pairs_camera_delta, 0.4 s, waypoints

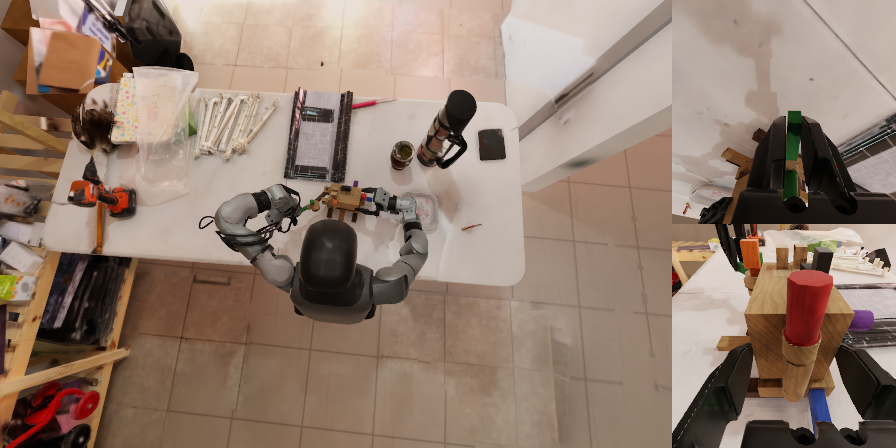R 85 -87 1009, -94 -14 30, 21 -96 19, 64. L -140 -40 996, 11 16 98, -53 -83 19, 11. Camera 1044, -1 -21 -98

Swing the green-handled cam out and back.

R: position x=+0 y=+0 z=+0 grip=-6 | L: position x=+0 y=-1 z=-1 rotation rx=+0.2 ry=+0.1 rz=+0.6 grip=-11
